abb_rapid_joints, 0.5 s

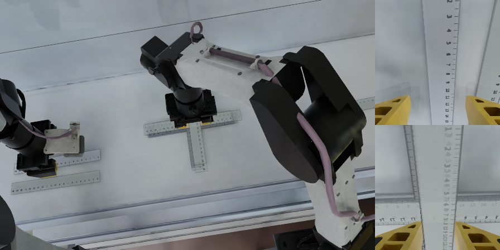R joints 36 120 88 -61 0 38, 307 -8 37, -4 -2 -100, -2 -100 2, 27. L joints 18 101 60 -49 1 109, 280 328 29, -1 0 -100, -100 0 1, 49. Camera 9 -3 717, 39 2 -92, -14 -99 -8
T_ROB_R: MoveAbsJ [36.3,119.8,88.2,-60.9,0.3,37.5], vmax, fine, tool0;
T_ROB_R: g_MoveTo 27.1;
T_ROB_L: MoveAbsJ [18.4,101.4,60.2,-49.4,0.5,108.5], vmax, fine, tool0;
T_ROB_L: g_MoveTo 49.0;

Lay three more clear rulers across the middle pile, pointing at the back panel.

T_ROB_R: MoveAbsJ [36.9,119.6,89.5,-60.9,0.4,38.2], vmax, fine, tool0;
T_ROB_R: g_MoveTo 21.6;
T_ROB_L: MoveAbsJ [18.7,101.4,59.1,-48.9,0.3,108.9], vmax, fine, tool0;
T_ROB_L: g_MoveTo 48.1;
